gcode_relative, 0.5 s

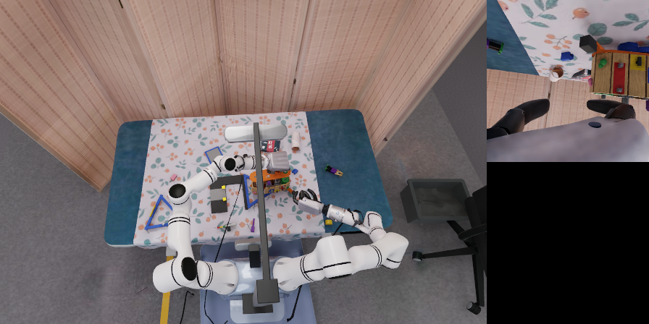R 359 -254 123, 87 2 -50, -9 99 -12, 43, tips -9 93 126, -21 128 150, -26 82 95, -39 82 75, -56 86 66. L 436 -136 199, -20 -3 -98, 12 -99 1, 21, tips 15 95 113, 38 121 139, 39 81 90, 54 82 79, 65 87 60. Camera -110 31 1359, 46 -1 -89, -7 -100 -2

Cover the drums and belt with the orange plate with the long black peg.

T1 G91 G1 X0.0 Y0.0 Z0.0 A0.0 B0.0 C0.0 S50.0
T2 G91 G1 X-0.9 Y-5.4 Z-10.9 A0.1 B-0.3 C-0.9 S0.0
